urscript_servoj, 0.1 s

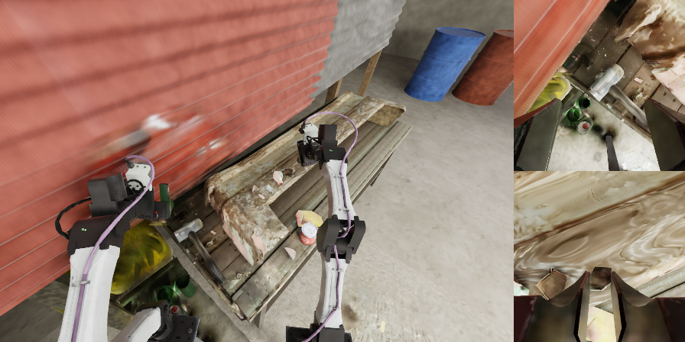R joints 1 131 144 -49 -21 -17, 587 -189 273, 74 37 -56, 46 -89 3, 22. L joints 16 58 75 -50 14 9, 278 291 323, 85 -1 -53, -2 -100 0, 87. Camera -86 -47 869, 70 5 -71, 8 -100 1
servoj([0.0211, 2.2839, 2.5079, -0.8639, -0.3637, -0.2945]) # right
rq_move(192) # right
servoj([0.2757, 1.0163, 1.3130, -0.8789, 0.2446, 0.1552]) # left
rq_move(1) # left

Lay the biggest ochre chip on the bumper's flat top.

servoj([0.0174, 2.3410, 2.5180, -0.9043, -0.3935, -0.3211]) # right
rq_move(203) # right
rq_move(0) # left
